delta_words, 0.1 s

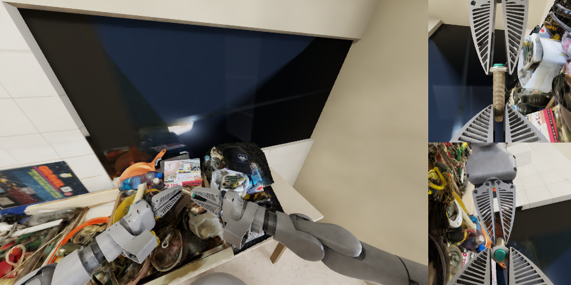R -71 397 297, -90 8 43, 3 -97 23, 24. L -138 400 319, 58 9 81, 1 99 -12, 13. Base. Camera 711, 0 50 86, 100 0 0

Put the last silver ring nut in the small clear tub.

R near 1 tipaway 22 ccw 2 tipright 10 close 6 L down 1 tipaway 0 close 13 B500500500
